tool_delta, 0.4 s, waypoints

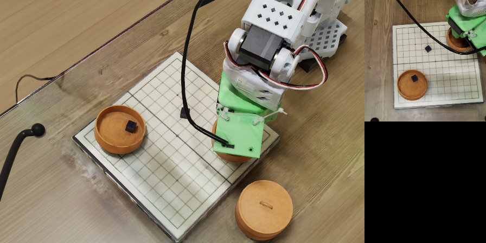R 63 514 258, 0 100 1, 98 0 -19, 9. Camera 567, 0 89 45, 100 0 0

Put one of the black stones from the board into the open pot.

R498498504499502500513
